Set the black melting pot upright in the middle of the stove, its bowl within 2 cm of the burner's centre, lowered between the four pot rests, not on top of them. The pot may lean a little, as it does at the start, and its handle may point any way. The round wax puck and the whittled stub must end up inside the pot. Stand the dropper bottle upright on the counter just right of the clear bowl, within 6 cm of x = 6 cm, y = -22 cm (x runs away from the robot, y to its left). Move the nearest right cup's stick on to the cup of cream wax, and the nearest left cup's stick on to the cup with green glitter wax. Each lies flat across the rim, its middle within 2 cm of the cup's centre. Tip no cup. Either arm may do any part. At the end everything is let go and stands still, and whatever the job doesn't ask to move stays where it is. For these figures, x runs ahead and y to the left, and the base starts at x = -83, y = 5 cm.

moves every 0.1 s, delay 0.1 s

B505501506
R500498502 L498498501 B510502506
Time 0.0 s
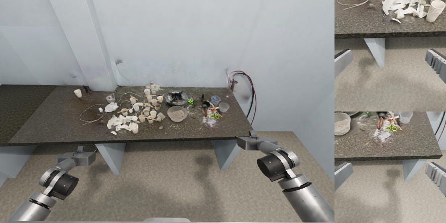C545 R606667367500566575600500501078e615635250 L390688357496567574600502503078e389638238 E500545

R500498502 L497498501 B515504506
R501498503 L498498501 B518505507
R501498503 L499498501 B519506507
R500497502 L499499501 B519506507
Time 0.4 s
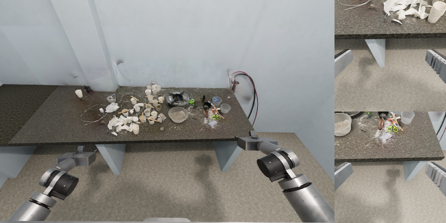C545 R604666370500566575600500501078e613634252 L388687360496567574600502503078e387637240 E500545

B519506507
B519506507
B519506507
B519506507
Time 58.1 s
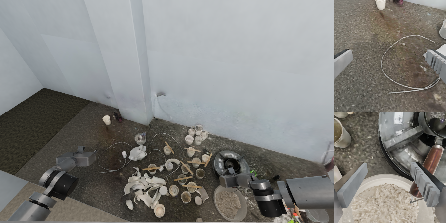C545 R575712320490592539596498528046e634609275 L387687352497567574600502502078e385637233 E500545

R446515462498456499500e484500512
R451515455498455500500e484499511
R458513452499457501500e485499511
R467511450499459501500e485498510
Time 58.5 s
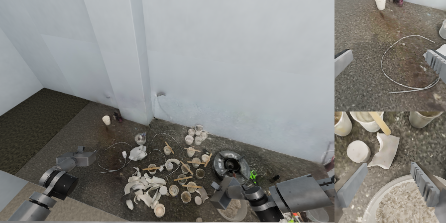C545 R554718302469592523556499583046e628609280 L387687352497567574600502502078e385637233 E500545

R474509451499462502500e486498510
R482507457500467503500e487498508
R489506463500473502500e490499506
R493503473500480501500e492499504
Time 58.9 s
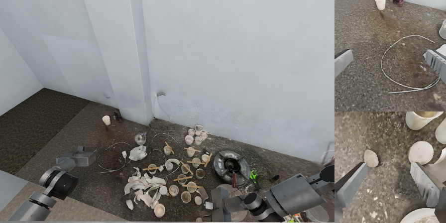C545 R545721283459591503508500600046e623608283 L387687352497567574600502502078e385637233 E500545

R496501485499489501500e495499503
R499501495499496501500e498500501
hold
hold
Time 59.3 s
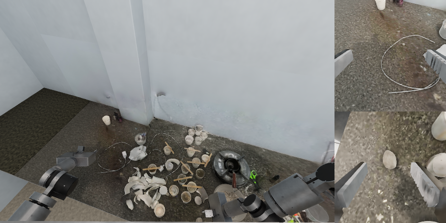C545 R544721279458591498497501600046e621608284 L387687352497567574600502502078e385637233 E500545

hold
hold
R499505499e497503498
R498518498500497499500e488510495
R495530497500493499500e478516492
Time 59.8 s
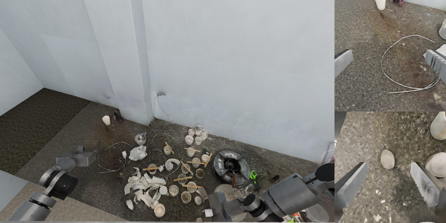C545 R544725280458591498495500600046e618610283 L387687352497567574600502502078e385637233 E500545

R491533496499493500500e473518490
R490527496500494501500e476516490
R492516497500496501500e484511492
R496506498e493503498
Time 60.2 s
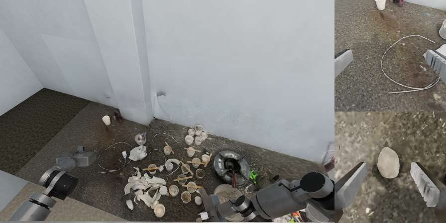C545 R541736278458591494486501599046e610615280 L387687352497567574600502502078e385637233 E500545

R498501499
hold
hold
hold
R500500499500500500460
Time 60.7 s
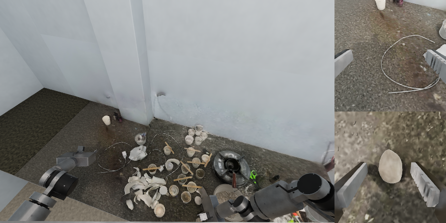C545 R540737278458591494486500599046e609616280 L387687352497567574600502502078e385637233 E500545

R500500500500500500460
R500500500500500500475
R500500500500500500479
R500500500500500500479
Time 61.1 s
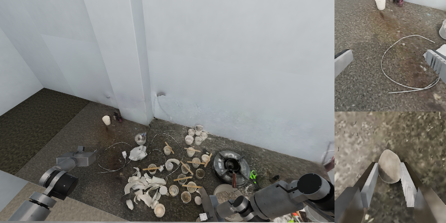C545 R540737278458591494486500599022e609615280 L387687352497567574600502502078e385637233 E500545

R500500500500500500479
R503495500
R505489501
R505488502
R505488503
R504490502
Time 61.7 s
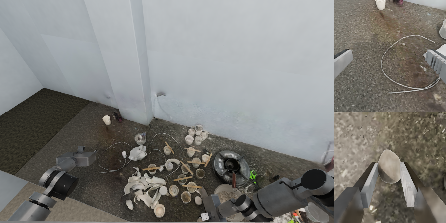C545 R542731278458590493485501599022e612612282 L387687352497567574600502502078e385637233 E500545

R503489502
R503487501
R503487502
R502487501
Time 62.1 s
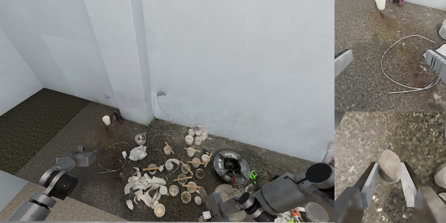C545 R543726279458590493485501599022e615609285 L387687352497567574600502502078e385637233 E500545

R502490501
R501495501
R500499500
hold
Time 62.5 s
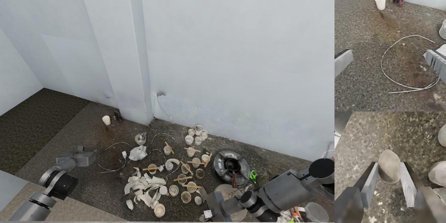C545 R543723279458590493485501599022e617606287 L387687352497567574600502502078e385637233 E500545

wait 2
R500499508501504500490e503500499
R502496529502514499490e508500497
R507491554503526499490e514499496
R517485574503538500490e520498494
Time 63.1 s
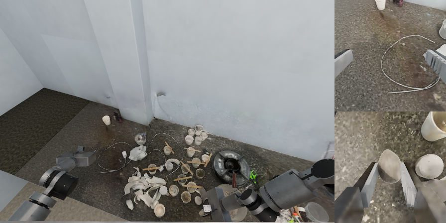C545 R545721291459591505508498600022e620606285 L387687352497567574600502502078e385637233 E500545

R533481584502545500490e525498491
R549476587501550500490e527497489
R566475580500553500490e528497487
R576474568500553501490e527496486
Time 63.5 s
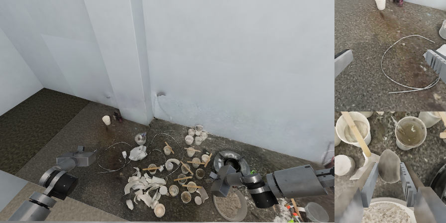C545 R565711328474591533574496568022e631605281 L387687352497567574600502502078e385637233 E500545

R578477550499548502490e525495486
R571479535499540502490e522496487
R556484521499530502490e517496490
R533491510500518501490e510498494
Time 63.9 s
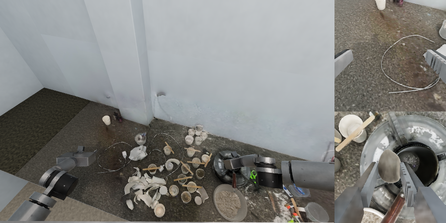C545 R592703344493591542599499517022e639603277 L387687352497567574600502502078e385637233 E500545

R512497502500506501490e504500497
R502500500
hold
hold
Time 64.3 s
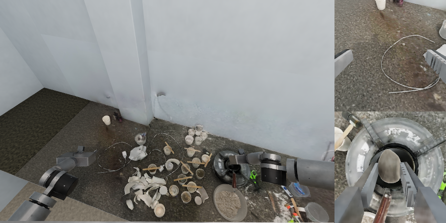C545 R599701346497591542600500506022e641603275 L387687352497567574600502502078e385637233 E500545

hold
R500506500e497503500
R501519502e490508501
R501532503e482513502
R501536504e477516502
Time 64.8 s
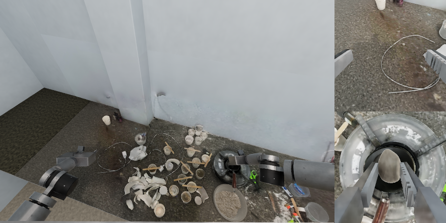C545 R600709347497591542600500505022e638606275 L387687352497567574600502502078e385637233 E500545

R502531504e478515500
R499520502e485510500
R499508500e494504500
hold
